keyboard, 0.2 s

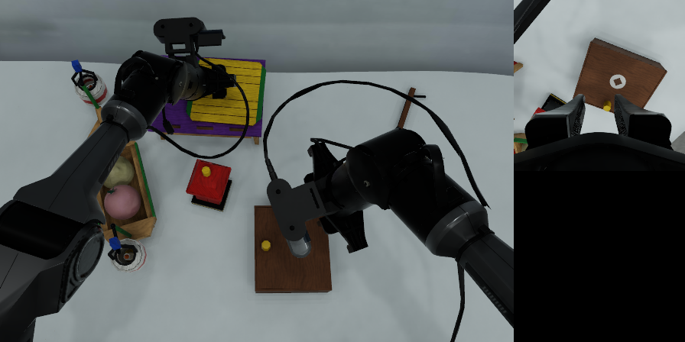R 92 616 180, -15 99 7, 34 12 -93, 32. L -93 689 433, 17 85 49, -99 16 6, 56. Camera 791, 0 93 36, 100 0 0

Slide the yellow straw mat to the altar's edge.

L> d14 s1
